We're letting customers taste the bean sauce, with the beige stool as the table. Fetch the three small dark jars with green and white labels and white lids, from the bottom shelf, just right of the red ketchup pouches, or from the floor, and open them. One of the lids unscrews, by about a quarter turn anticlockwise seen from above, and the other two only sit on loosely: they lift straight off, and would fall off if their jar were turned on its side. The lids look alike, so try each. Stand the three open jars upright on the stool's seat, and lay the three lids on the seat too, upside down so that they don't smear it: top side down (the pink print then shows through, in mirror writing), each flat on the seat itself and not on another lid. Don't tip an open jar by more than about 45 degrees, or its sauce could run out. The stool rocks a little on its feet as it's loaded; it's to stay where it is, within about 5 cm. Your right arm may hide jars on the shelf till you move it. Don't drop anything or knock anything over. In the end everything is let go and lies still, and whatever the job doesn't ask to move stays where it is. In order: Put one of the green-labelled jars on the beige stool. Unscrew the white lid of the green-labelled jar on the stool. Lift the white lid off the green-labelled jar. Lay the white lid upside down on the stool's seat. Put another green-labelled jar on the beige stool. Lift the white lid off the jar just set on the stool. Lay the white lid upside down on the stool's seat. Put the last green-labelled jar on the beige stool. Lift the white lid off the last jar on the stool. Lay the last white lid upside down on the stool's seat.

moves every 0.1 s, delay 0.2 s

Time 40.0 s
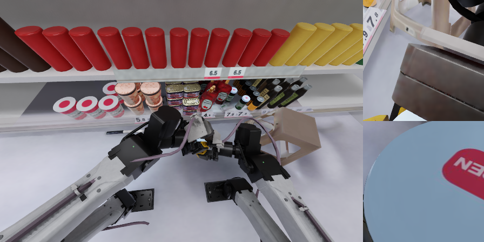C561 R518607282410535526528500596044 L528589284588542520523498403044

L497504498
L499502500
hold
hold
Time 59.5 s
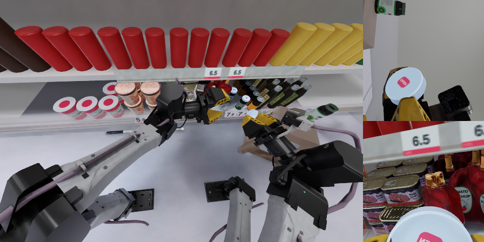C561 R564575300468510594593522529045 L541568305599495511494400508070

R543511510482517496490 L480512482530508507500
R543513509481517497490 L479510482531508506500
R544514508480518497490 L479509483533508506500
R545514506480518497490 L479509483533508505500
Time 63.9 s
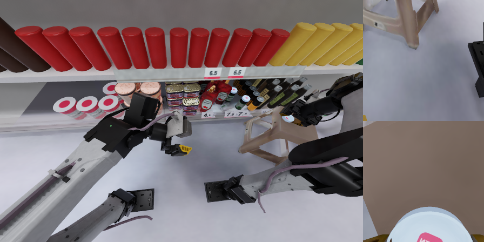C561 R635604315520595525572503431045 L513588282590543497498497400070

R500500499500500500515
hold
hold
hold
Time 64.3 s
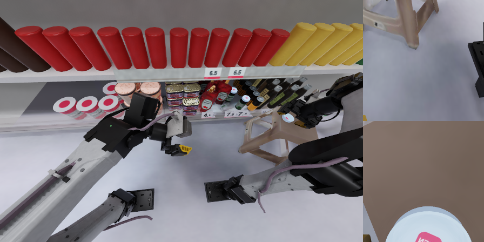C561 R635604314520595524572502431069 L513588282590543497498497400070

R499490499
R499480499
R501465501
R504456506504499497500
R497464512508497494500
R490474518511495493500
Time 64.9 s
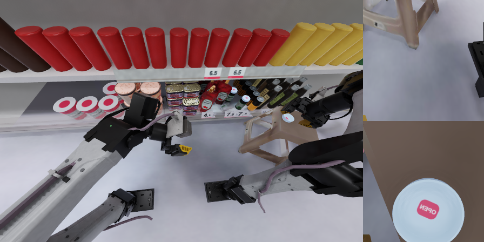C561 R633596312519595523572502431069 L513588282590543497498497400070

R478487522514492491500
R466490524517490489500
R458500525518488490500
R458510525517488491500
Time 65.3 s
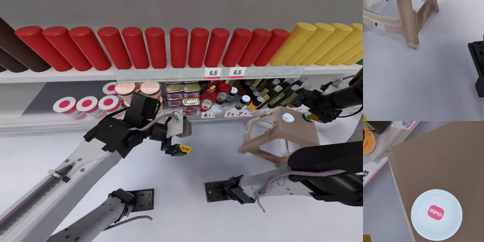C561 R632588315529589536575502434069 L513588282590543497498497400070

R460522524515489493500
R461528523514489494500
R463531521513490494500
R465532519513491494500
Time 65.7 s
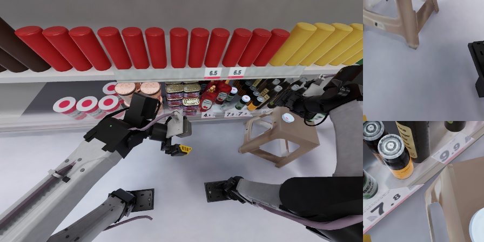C561 R621589323537573558583502444069 L513588282590543497498497400070

R467533518512492495500
R469536516510492496500
R471538515509493496500
R473539514508494496500
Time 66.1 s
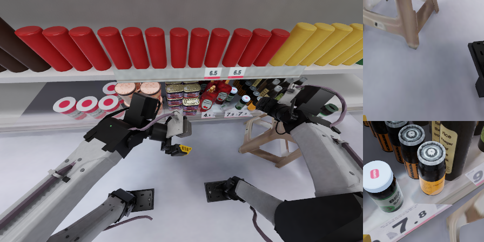C561 R611599329538557573589501453069 L513588282590543497498497400070

R475539514508495496500
R478540515507495496500
R484536511502497498500
R488537513498497500500
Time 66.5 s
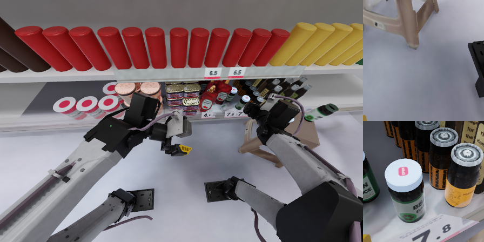C561 R604608334536541584592500460069 L513588282590543497498497400070

R492528519501497499500
R492526521501497498500
R492526513498497500500
R494520512497498500500
